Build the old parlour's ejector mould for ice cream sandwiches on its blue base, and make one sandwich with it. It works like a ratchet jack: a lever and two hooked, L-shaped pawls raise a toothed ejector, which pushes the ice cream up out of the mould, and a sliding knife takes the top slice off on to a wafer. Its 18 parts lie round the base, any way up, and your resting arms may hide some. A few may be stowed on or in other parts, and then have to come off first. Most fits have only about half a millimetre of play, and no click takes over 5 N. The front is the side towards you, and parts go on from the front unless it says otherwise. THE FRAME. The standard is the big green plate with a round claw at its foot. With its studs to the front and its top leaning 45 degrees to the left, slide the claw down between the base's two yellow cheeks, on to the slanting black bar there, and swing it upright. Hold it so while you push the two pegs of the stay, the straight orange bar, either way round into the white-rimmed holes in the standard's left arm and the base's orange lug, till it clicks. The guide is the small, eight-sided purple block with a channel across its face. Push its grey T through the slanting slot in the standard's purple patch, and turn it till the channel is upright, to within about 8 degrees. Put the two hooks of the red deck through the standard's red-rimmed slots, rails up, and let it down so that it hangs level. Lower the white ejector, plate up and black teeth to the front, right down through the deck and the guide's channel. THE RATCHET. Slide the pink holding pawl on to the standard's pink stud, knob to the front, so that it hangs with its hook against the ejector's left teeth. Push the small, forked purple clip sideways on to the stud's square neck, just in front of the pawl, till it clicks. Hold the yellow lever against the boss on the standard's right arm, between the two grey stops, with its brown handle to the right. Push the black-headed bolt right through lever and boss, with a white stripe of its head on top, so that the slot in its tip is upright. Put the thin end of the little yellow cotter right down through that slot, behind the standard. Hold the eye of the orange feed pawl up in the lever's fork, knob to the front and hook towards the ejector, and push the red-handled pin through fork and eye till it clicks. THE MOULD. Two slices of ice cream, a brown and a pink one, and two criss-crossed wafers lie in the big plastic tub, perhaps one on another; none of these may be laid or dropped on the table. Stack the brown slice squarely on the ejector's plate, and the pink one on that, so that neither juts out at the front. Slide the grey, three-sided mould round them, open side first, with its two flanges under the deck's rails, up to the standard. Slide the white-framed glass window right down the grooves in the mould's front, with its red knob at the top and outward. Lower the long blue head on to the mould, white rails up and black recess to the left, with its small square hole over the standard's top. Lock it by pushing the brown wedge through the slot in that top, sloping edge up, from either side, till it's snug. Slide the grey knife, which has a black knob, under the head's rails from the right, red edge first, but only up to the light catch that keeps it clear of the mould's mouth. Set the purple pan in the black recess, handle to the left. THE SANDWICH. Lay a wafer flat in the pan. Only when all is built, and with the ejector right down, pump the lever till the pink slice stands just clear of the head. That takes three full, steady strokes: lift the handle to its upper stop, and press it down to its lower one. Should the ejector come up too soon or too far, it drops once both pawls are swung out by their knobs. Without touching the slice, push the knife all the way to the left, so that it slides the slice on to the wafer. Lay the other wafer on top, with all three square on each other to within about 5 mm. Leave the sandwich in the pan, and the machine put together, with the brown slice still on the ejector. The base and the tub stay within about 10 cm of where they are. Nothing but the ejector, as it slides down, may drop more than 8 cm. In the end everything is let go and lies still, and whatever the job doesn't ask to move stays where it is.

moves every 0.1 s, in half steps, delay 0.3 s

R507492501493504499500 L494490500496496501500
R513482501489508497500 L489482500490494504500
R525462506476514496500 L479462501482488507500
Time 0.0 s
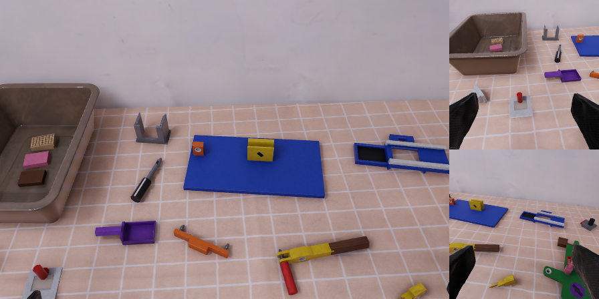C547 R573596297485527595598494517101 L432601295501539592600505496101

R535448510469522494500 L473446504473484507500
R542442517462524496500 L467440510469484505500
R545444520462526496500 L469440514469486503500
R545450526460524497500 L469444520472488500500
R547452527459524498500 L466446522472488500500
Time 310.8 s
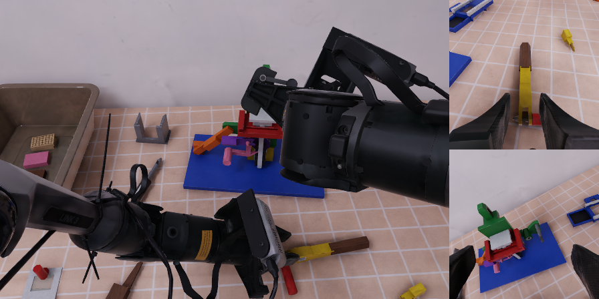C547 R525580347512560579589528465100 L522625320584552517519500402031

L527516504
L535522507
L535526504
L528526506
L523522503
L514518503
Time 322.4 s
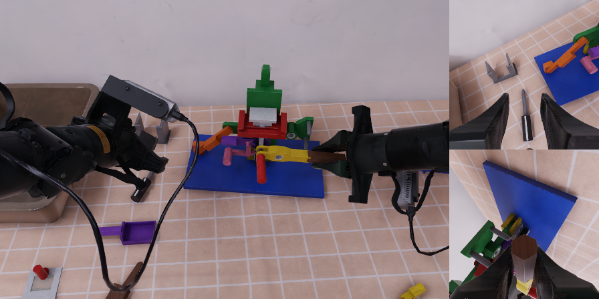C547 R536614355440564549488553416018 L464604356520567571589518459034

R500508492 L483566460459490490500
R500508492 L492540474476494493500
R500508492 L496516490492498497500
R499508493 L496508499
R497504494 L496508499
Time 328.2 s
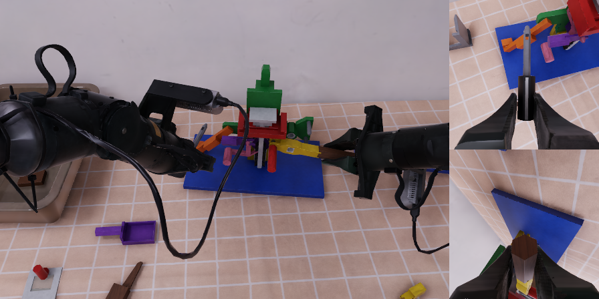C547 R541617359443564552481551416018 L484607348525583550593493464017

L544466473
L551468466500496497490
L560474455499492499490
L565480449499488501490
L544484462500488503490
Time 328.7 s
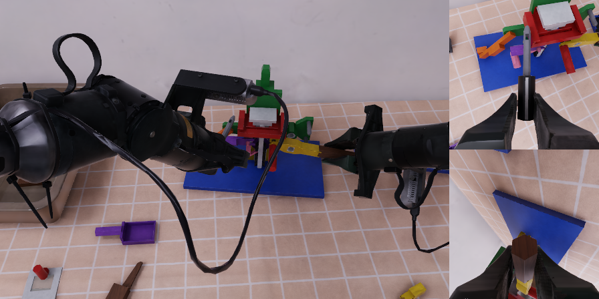C547 R541617360444564552480551416018 L495600343529581551593490463017

L540500463501484507490
L540520461501480510490
L530520470501480510490
L527524473507478510490
L524522479513478510490
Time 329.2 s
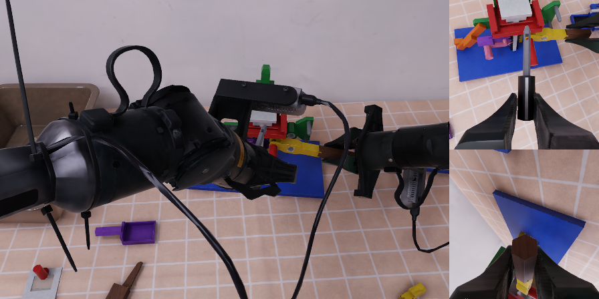C547 R541617360444564552480551416018 L508597334525581552595491469017

L523522480514478509490
L514512489511484509490
L511502494513486504490
L513498496514488503490
L511496497516488502490
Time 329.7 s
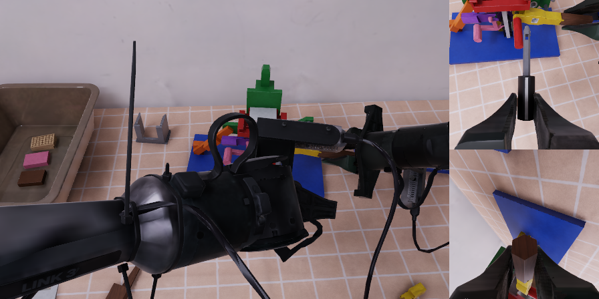C547 R541617360444564552480551416018 L515603327514580558598497480017

L511496497514490500490
L510496499513490501490
L508496500513490501490
L507496499513490501490
L507494499513490501490
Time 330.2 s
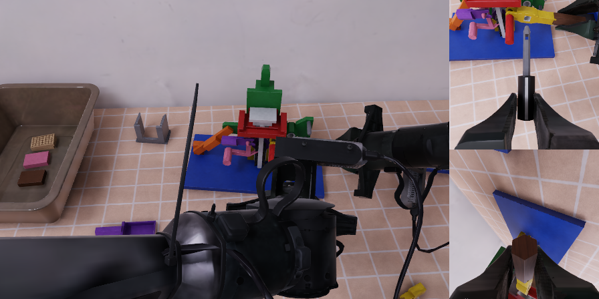C547 R541617360444564552480551416018 L519605324511576564599498485017

L503492503510492501490
L497492506507494501490
L494492508506496503490
L494492508506496503490
L494492508506496503490
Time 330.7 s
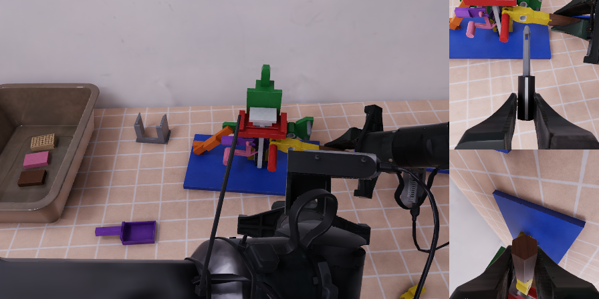C547 R541617360444564552480551416018 L522605322509573568599498488017

L494492508506496503490
L496492507
L497496503
hold
hold
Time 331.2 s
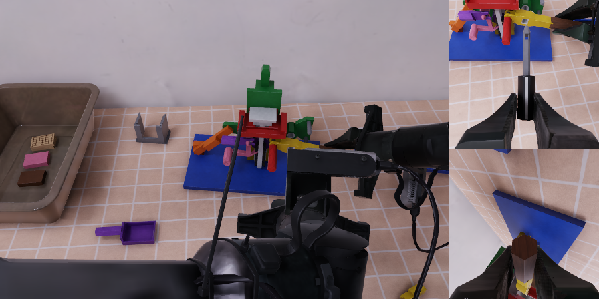C547 R541617360444564552481551416018 L521605323508572569599499489017

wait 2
R500500503
R501500507
R503500511497500500490
R503498514
R503498517496500501490 L504508516496504504490
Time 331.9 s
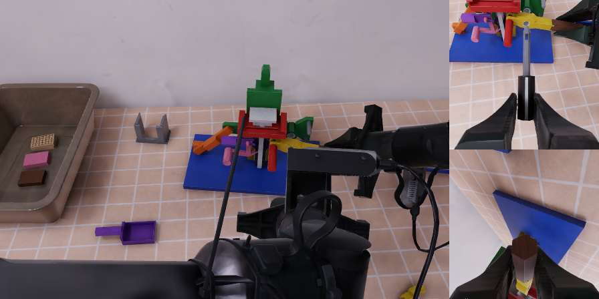C547 R541617360444564552481551416018 L521604323507571570599500490017

R504500516496500501490 L510518530491508508490
R504498510 L511526545482510510490
R503500503 L507530550476506507490
L505528545476504504490
L507518530482504501490
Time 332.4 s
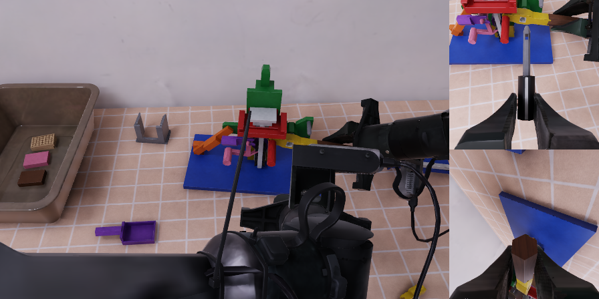C547 R541617363444565551483551416018 L522606326506573568599503488017

L507514524483502497490
L506512523482498496490
L501510524483496494490
L498508518486496497490
L497506517490498499490
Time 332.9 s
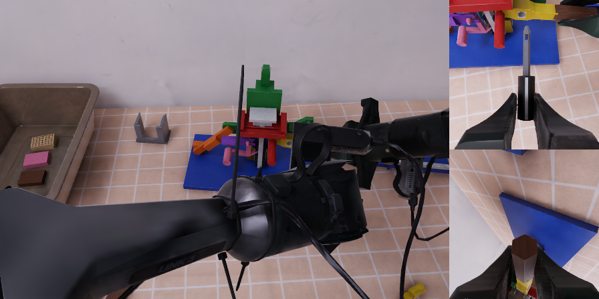C547 R541617363444566551482550415018 L523610333504581558599504487018

L500504517493498499490
L501502518494498497490
L501500521494498494490
L498498516496498496490
L499498510
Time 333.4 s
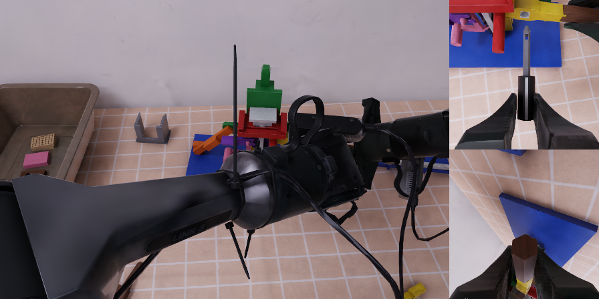C547 R542617363444565550482549415018 L523612337504585552599502489018

L500498506
hold
hold
hold
hold
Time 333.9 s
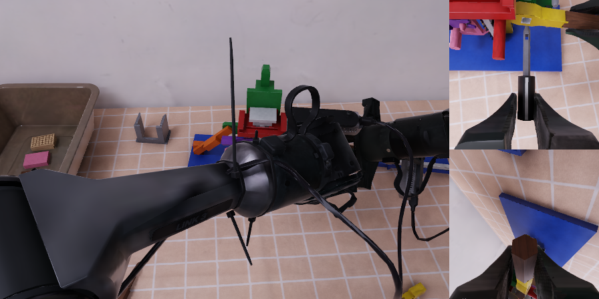C547 R542617363444565550482549415018 L523612339504586551599501490018

hold
hold
hold
hold
L503498503
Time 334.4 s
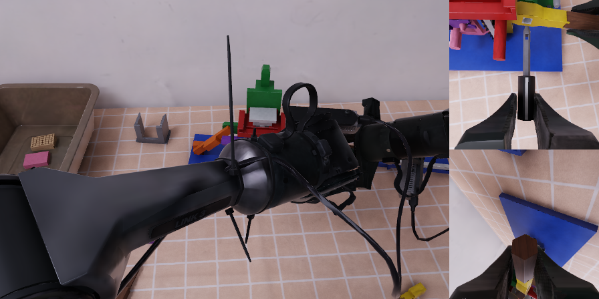C547 R542617363444565550482549415018 L523612339504587550600501490018

L503496506
L503496506
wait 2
L499504499
L499504499
hold
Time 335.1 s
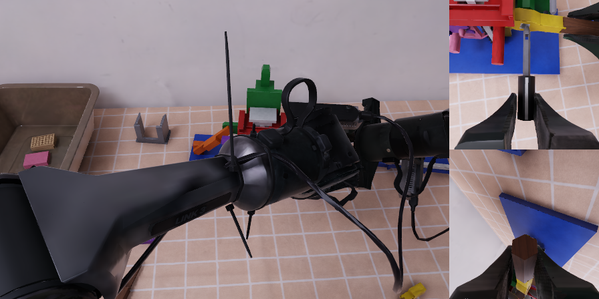C547 R542617363444565550481549415018 L523611340505586550599500490018

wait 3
L497500500
L496500501
L497500503
L497500506
L499500507
L500500508
L500500508
L500500508
L500500508
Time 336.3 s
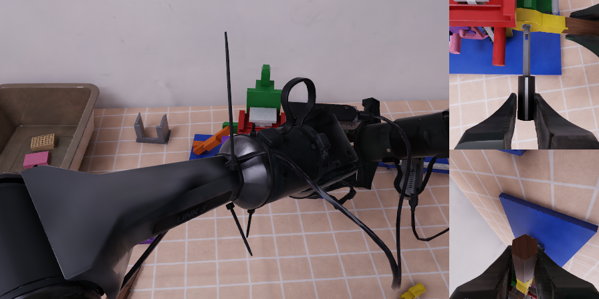C547 R542617363444565550481549415018 L523612341505586550600500490018

L501500507
L500500506
hold
hold
hold
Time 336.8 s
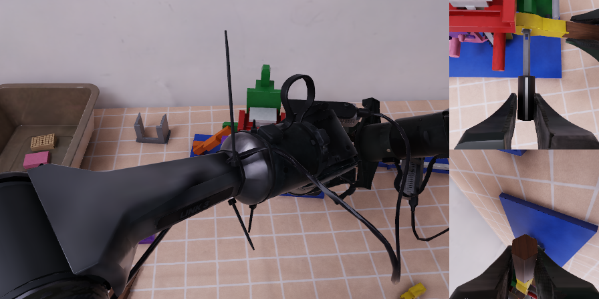C547 R542617363444565550481549415018 L523612342505587550600500490018

R500500500500500500514 L501500504
R500500500500500500508 L501500507503502500490
L501500510
L500500511
L500500511
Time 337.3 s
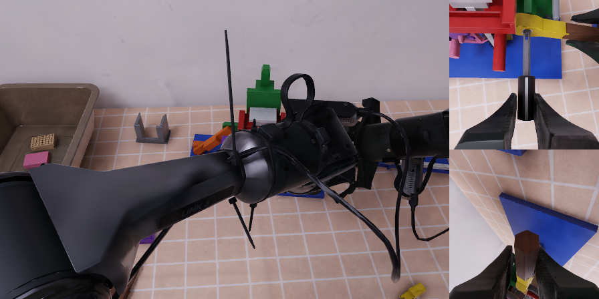C547 R542617363444565550481549415024 L523612342505587550599500490018

L500500508
L499502507
L497502506
L497502506
L497502506
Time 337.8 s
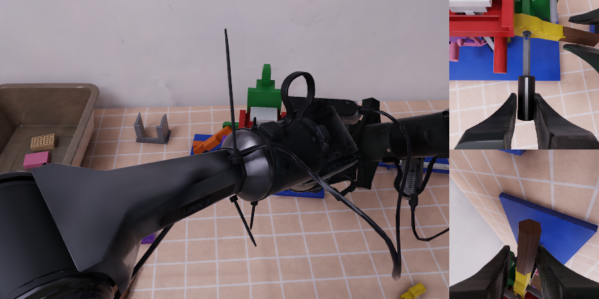C547 R542617363444565550481549415026 L524612343505586550599500489018

L497502506
L499502504
L499502504
L499502504
L499502504
L499502504
hold
hold
L500502500
L500502497
L500504497
L500502497
L500502497
L500502497
L500502497
L500502497
L500502497
L500502497
L500500497
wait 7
L501500501
L503498506
L503498509
L501498510
L500500500
hold
hold
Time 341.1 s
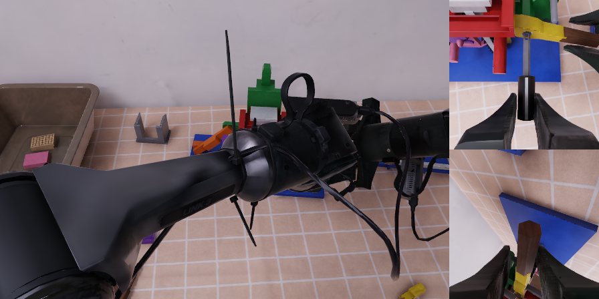C547 R542617363444565550481549415026 L524612344505586551599500489018

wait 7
L501498501
L503496506
L503496509
L503496511
L500498508
L501498507
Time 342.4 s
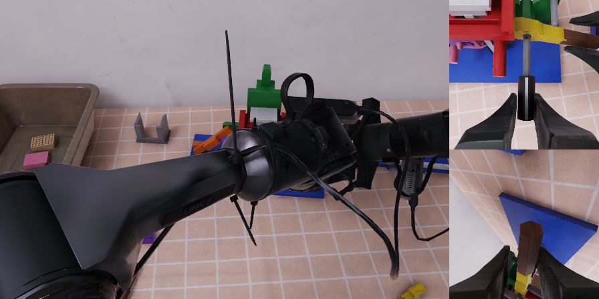C547 R542617363444565550481549415026 L524612344505586551599500489018

L501498504
L501498504
L501498504
hold
hold
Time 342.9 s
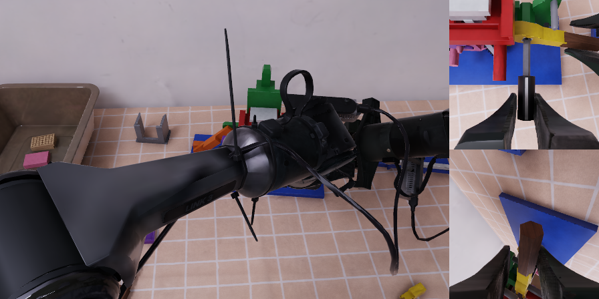C547 R542617363444565550481549415026 L524612345505586551599501489018

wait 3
L500498503
L501498507
L501498510
L501498513
L500500508
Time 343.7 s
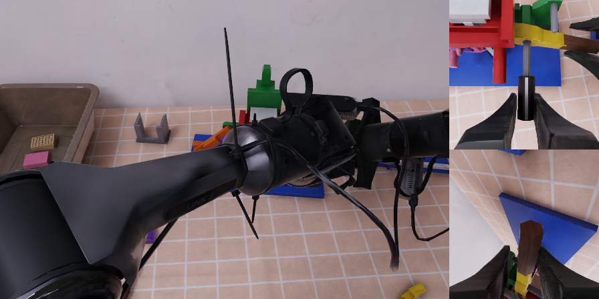C547 R542617363444565550481549415026 L524612346505586551599500489018

L500498506
hold
hold
L501498504
L503498506
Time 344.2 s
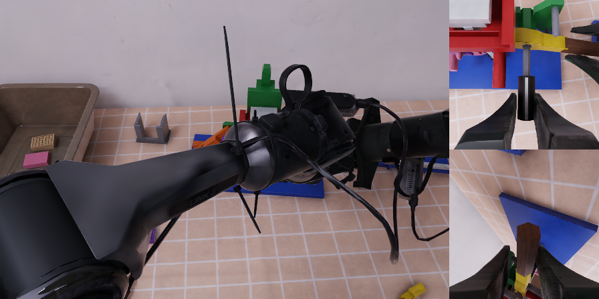C547 R542617363444565550481549415026 L524612347505586550599500490018

L503498511
L503498514
L503498514
L503498514
L503496514
L503498511
L504498513
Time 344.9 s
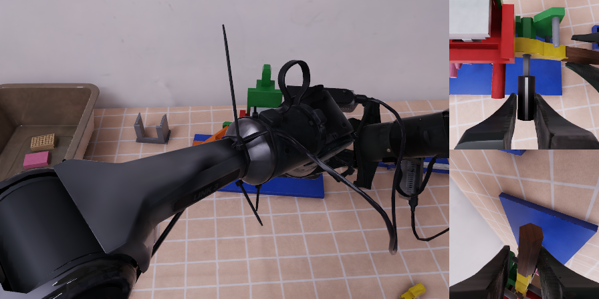C547 R542617363444565550481549415026 L524612350505586551599500490018

L503498514
L503498514
L503498514
L503498514
L503498511
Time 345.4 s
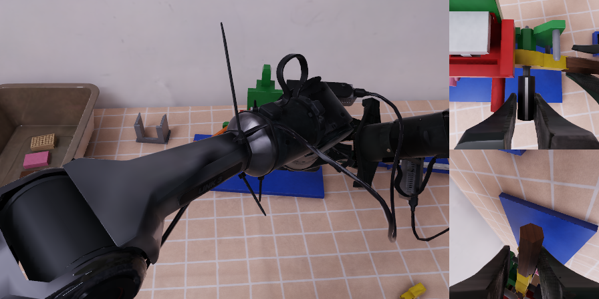C547 R542617363444565550481549415026 L524612353505586551599500490018

L503498506
hold
hold
hold
L500496506503500500490
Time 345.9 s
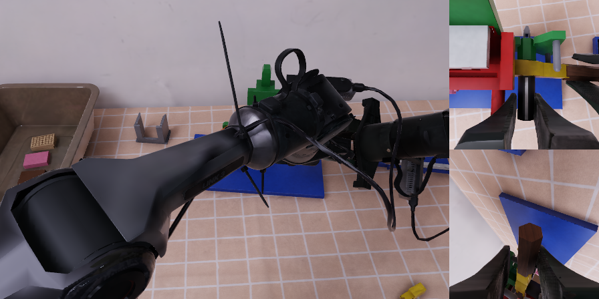C547 R542617363444565550481549415026 L525612355505586550599500490018

L499492510504500499490
L500492508
L500492508
L500492508
L500494508
L500492508
L500492508
L500494508
L499494507
L500494506
L500494506
L500494506
L500494506
L500496506
L500496506
L501496504
L501496504
L499496504
L500496503
R500500500500500500506 L501500499500500500490
R500500500500500500506 L503506494497500500490
L503504494497500500514
L503504494497500500506
L501506493
L503512480493500501500
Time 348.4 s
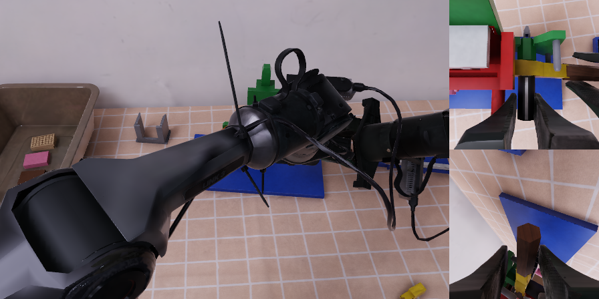C547 R542617363444565550481549415031 L525612356505586551599500490019

L504514476491500503500
L503514477491500503500
L503514477491500503500
R504496496 L504512479493500501500
R509490492 L503510483494500503500
R524476476499498499500 L502504484
